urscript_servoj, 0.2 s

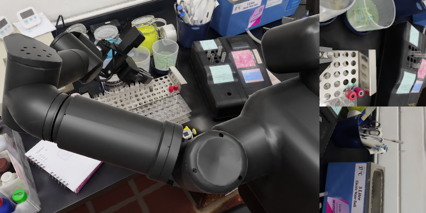R joints 0 -11 -28 -145 -5 68 38, 461 -332 174, 93 24 -27, 25 -97 -1, 107. L joints 61 128 39 -98 68 -1 -43, 464 152 88, 2 -71 -71, -100 -2 0, 11. Camera -143 362 714, 58 -25 -77, -39 -92 0
servoj([0.0038, -0.1879, -0.4845, -2.5333, -0.0922, 1.1942, 0.6696]) # right
rq_move(0) # right
servoj([1.0632, 2.2315, 0.6812, -1.7104, 1.1808, -0.0105, -0.7476]) # left
rq_move(230) # left

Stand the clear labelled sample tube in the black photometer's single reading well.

servoj([1.0183, 2.2210, 0.6840, -1.7318, 1.1952, 0.0205, -0.7673]) # left
rq_move(255) # left
